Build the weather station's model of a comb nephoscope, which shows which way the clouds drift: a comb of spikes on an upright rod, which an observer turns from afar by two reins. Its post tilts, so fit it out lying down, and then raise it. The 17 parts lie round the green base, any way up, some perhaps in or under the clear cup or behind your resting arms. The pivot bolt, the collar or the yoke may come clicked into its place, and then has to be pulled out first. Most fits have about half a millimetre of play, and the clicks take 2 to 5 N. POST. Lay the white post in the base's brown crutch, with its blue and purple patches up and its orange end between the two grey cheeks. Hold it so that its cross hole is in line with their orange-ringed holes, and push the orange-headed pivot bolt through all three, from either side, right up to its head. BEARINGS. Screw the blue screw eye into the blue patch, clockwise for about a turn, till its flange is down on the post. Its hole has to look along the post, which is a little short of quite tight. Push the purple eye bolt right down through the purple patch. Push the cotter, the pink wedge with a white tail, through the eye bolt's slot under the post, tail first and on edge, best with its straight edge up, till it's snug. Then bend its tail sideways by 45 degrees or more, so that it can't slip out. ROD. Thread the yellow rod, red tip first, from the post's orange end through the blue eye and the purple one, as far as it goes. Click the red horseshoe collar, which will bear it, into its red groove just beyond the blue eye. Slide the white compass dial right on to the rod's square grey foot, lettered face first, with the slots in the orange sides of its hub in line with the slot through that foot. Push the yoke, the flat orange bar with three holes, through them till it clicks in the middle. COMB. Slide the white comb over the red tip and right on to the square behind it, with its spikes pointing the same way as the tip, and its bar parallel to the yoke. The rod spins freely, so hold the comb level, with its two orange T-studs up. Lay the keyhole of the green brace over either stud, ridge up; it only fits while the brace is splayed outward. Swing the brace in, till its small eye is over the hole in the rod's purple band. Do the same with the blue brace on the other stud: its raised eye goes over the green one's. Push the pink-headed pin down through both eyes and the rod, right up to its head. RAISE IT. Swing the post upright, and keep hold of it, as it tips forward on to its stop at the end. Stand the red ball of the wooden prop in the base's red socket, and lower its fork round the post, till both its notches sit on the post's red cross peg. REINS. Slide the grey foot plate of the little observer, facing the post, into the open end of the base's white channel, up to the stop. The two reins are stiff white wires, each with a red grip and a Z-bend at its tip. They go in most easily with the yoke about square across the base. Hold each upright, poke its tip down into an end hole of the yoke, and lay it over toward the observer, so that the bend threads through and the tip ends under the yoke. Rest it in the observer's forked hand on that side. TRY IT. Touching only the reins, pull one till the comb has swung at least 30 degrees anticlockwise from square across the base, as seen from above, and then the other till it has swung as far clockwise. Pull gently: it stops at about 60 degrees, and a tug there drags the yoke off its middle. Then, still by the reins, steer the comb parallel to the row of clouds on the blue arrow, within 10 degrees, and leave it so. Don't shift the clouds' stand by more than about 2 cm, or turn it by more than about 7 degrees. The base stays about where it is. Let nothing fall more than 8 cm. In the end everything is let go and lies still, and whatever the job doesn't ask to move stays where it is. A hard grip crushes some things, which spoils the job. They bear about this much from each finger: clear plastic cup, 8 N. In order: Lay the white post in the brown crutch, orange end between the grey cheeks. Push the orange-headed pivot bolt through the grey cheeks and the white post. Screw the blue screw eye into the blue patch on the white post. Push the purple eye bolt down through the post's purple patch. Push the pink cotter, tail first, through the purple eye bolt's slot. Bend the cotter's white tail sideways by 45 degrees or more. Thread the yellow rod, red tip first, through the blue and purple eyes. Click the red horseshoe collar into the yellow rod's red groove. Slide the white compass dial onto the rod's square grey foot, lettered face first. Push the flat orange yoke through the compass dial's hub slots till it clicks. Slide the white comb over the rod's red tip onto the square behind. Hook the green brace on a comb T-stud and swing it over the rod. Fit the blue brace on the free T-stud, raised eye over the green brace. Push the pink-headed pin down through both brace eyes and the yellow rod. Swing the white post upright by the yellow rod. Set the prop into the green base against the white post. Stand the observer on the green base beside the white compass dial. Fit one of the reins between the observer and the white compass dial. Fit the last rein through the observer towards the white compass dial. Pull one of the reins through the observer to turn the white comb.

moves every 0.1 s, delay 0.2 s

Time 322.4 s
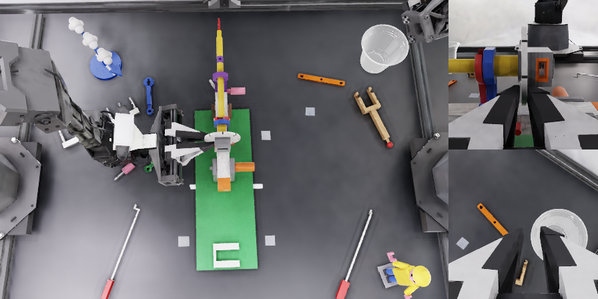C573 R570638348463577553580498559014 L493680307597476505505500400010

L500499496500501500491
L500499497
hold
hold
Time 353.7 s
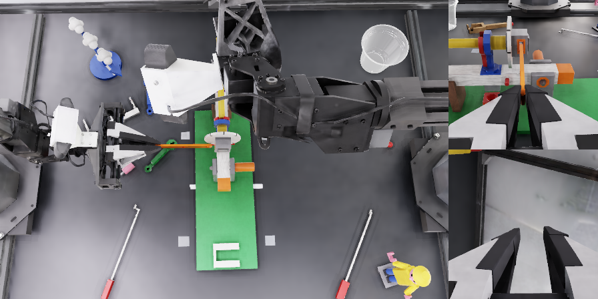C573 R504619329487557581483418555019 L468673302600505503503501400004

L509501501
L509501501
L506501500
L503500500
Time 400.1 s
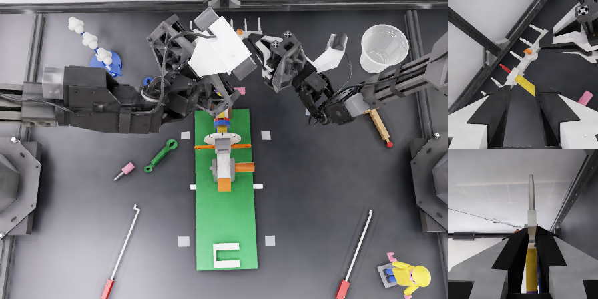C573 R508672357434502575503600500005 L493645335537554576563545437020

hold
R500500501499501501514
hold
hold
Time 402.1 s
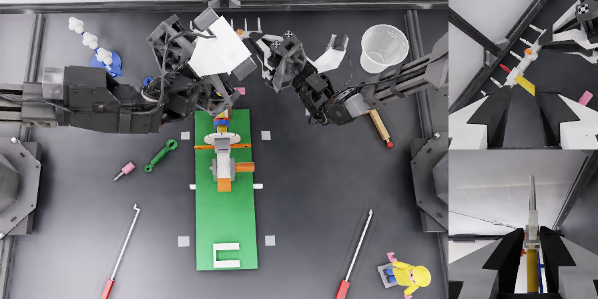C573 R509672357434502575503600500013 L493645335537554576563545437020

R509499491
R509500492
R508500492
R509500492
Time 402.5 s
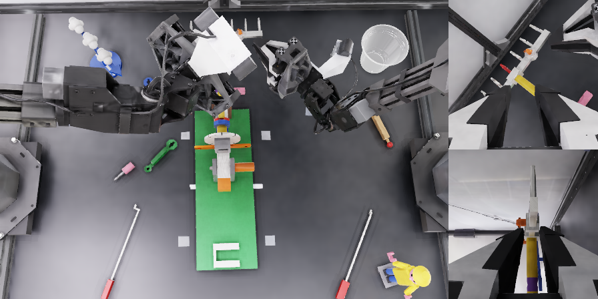C573 R511672354434502575503600501013 L493645335537554576563545437020

R509501492
R508501493
R506501496
R504501498
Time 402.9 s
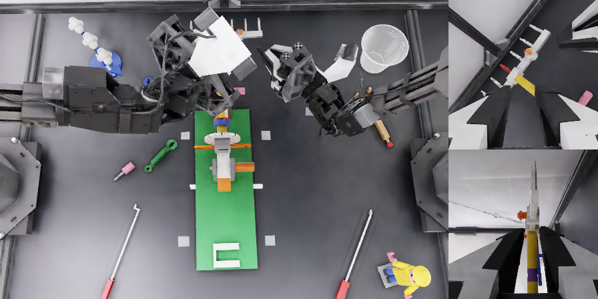C573 R513671351434501575503600501013 L493645335537554576563545437020

R503501499
R503501499
R503501499
R503501499
hold
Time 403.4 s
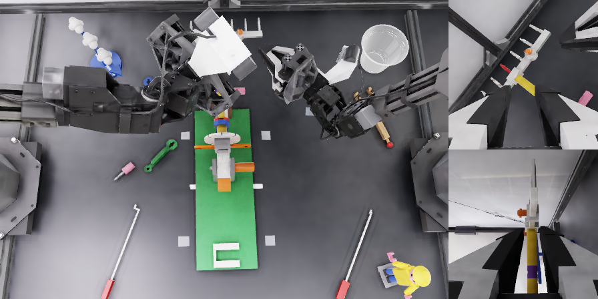C573 R513672351434501575504600501013 L493645335537554576563545437020

hold
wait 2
L491511492494499501500
L484522485489497502500
L485522485490498502500
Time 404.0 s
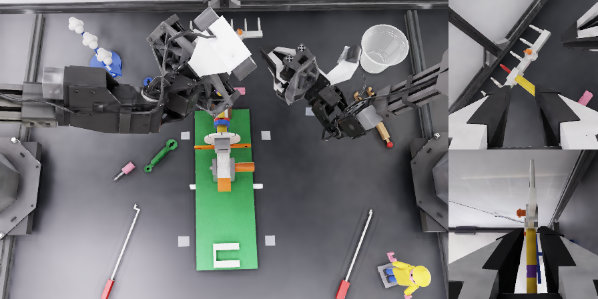C573 R514672351434502575504600501013 L493645335537554575563545437020

L483524483489498502500
L481529478487498502500
L477533475485497503500
L484525481490498502500
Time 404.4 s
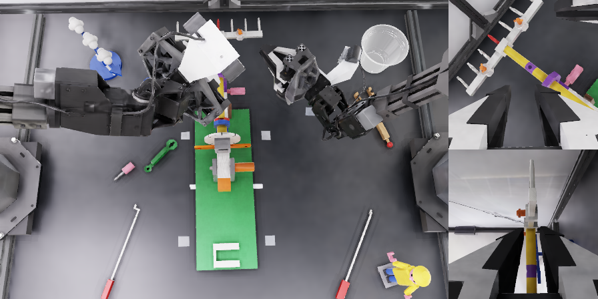C573 R514672351434502575504600501013 L488651331534564569565538434020

L484525482490498502500
L481529479487498503500
L478533475485497503500
L484524482490498502500
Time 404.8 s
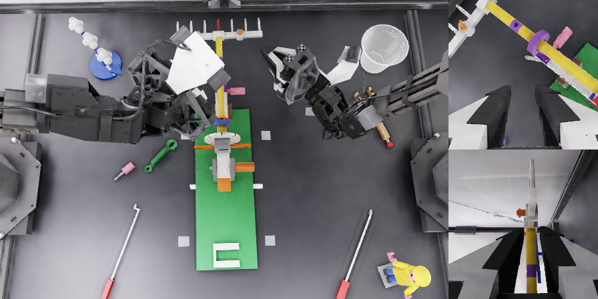C573 R514672351434502575504600501013 L482659325530573561567529431020

L484525481490498503500
L480529479487498503500
L476534476485497503500
L475534475484497503500
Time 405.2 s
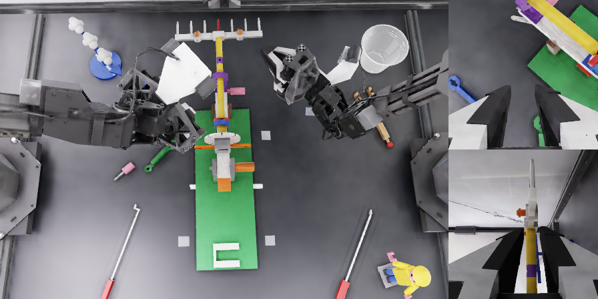C573 R514672351434502575504600501013 L476667319527582551569521430020

L475534476485496504500
L476531479486496504500
L481525484490498503500
L483522488491498503500
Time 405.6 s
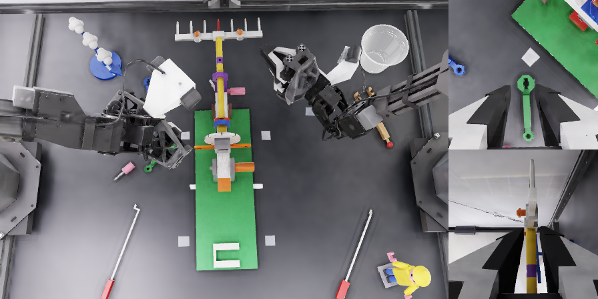C573 R514672351434502575504600501013 L469676310523590537571510431020

L485519490492498502500
L486518491493498503500
L487515492495498502500
L488515494496498503500
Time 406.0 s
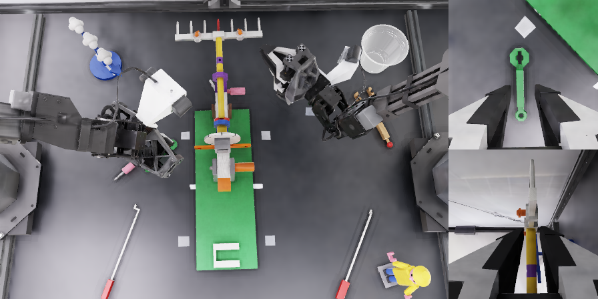C573 R514672351434502575504600501013 L465682306521594528573504431020

L489513495496499503500
L490513495496499503500
L489513495496499502500
L489514495496499502500
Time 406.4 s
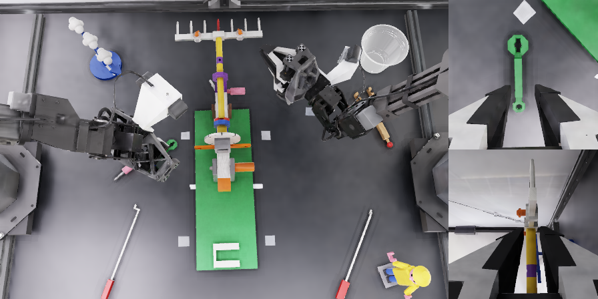C573 R514672351434502575504600501013 L463684304520595524573501432020

L490512497497499503500
L492509499498499503500
L493508500499499503500
L493508500
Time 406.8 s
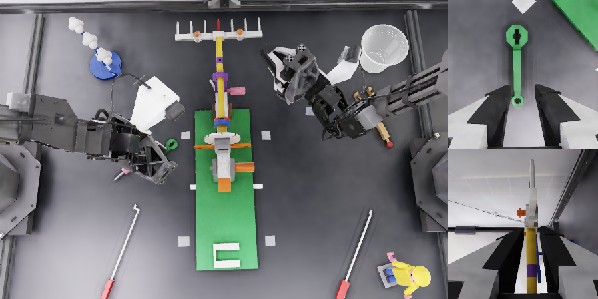C573 R514672351434502575504600501013 L462686302520596521574499433020

L493508500
L493508500
L494507500
L496506499
L498504499
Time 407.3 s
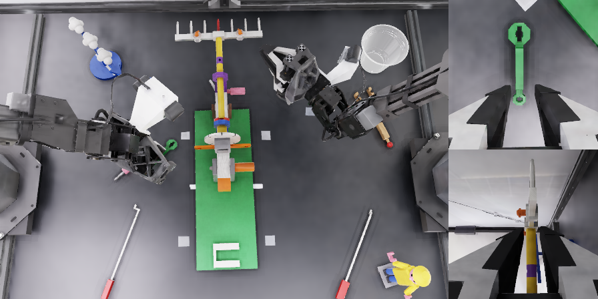C573 R514672351434502575504600501013 L461687302519596521574500433020

L499502499
hold
hold
hold
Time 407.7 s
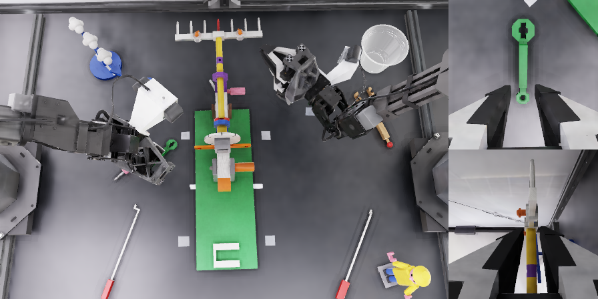C573 R514672351434502575504600501013 L460688302518596521574501433020

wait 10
L502510502
L505520503500501500500
L506524505
L505522506
L504517506
L502513505
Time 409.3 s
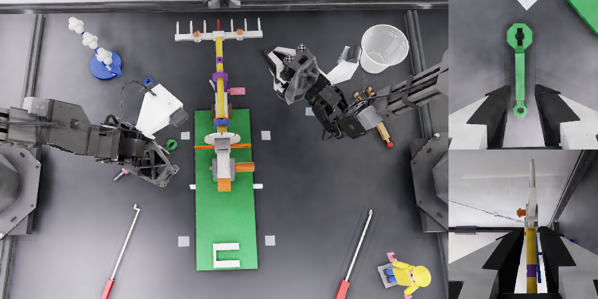C573 R514672351434502575504600501013 L462694303518596520574501432020

L501509504
L500507503
L500503502
L500501502
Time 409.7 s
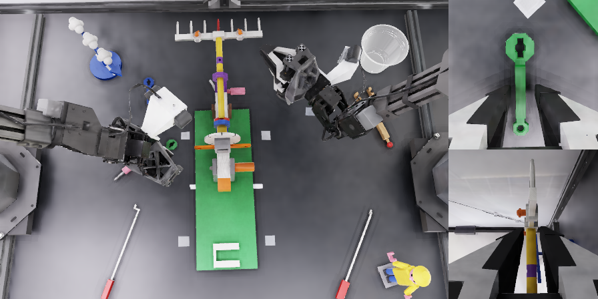C573 R514672351434502575504600501013 L463699304518596520574501432020

L500500502
L499500502
L500499502500500499479
L500499502500500499479
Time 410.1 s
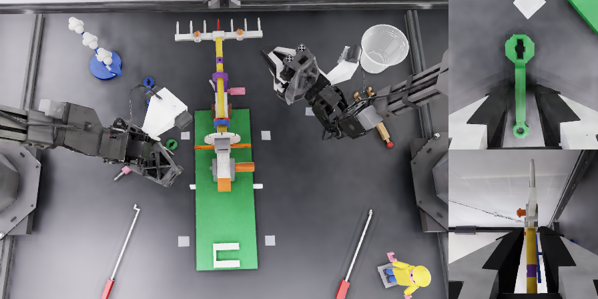C573 R514672351434502575504600501013 L463699304518596520574501432020

L500500501500500499491
L499500501500500500493
L500499501500500500493
L500500501500500500493
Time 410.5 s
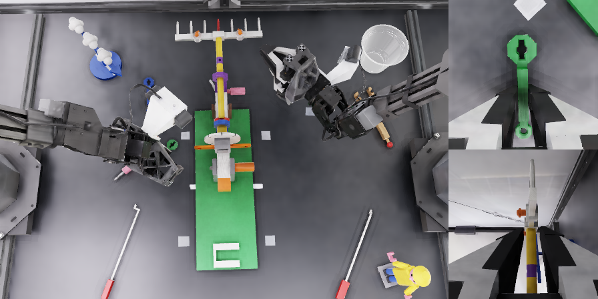C573 R514672351434502575504600501013 L463699304518596520574500432008

L500493501
L499486501
L500478501
L503472500
L505471500
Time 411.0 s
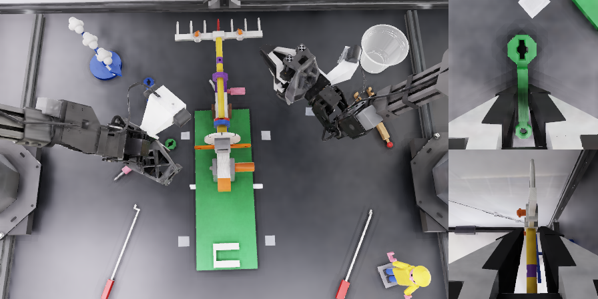C573 R514672351434502575504600501013 L462698304517597520574501433008

L506472500
L506480500
L506488500
L506492500
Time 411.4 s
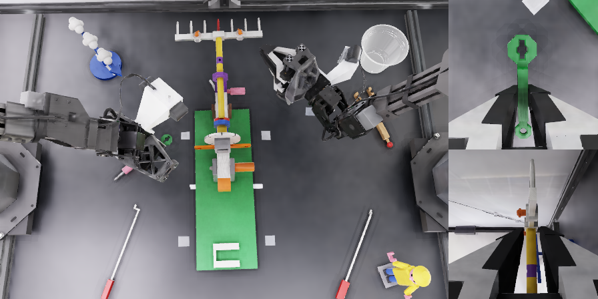C573 R514672351434502575504600501013 L461691304516597520574502433007

L506493499
L507493500
L506493500
L504495500
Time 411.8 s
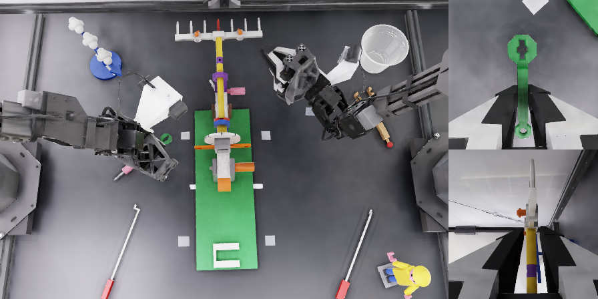C573 R514672351434502575504600501013 L461690304516597520574501433007

L503497500
L502498499
hold
hold
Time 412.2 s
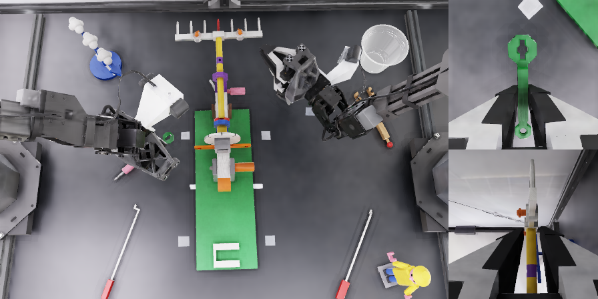C573 R514672351434502575504600501013 L462689305518596520574500433007

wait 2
R501490495492498502500 L503492508
R504481491485495503500 L505483517500498500493
R505478489483494503500 L508475526500497499493
R505480489483495502500 L508472531500496499493
R505485491485496502500 L508474529500496500493
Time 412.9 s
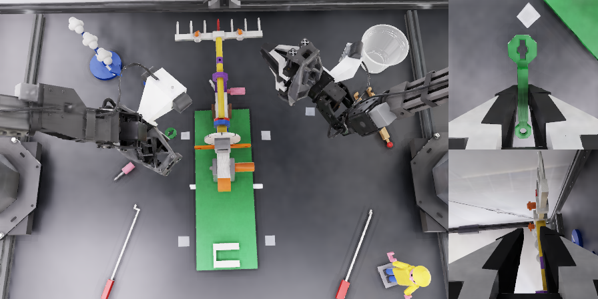C573 R514667349431508572501600490013 L464685307518596520574500432008

R504486490485495502500 L509474529501496500493
R504487490485495502500 L510474530501496500493
R503488491486495502500 L509476529500496500493
R500492489485495501500 L510478532500496500493
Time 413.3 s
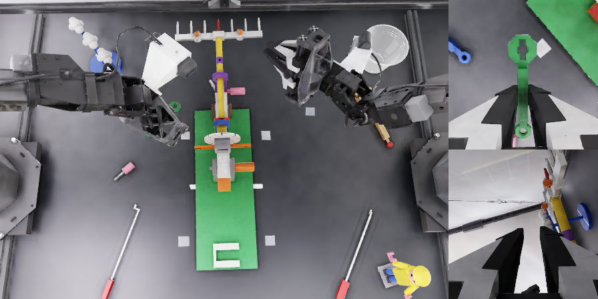C573 R515660345426518565499596471013 L467675317518596521576500435008

R497494488485495500500 L510482534500496500493
R495495489485496500500 L510484534500496500493
R490496489485496501500 L510489536500496501493
R486498487485496500500 L511493539500496501493
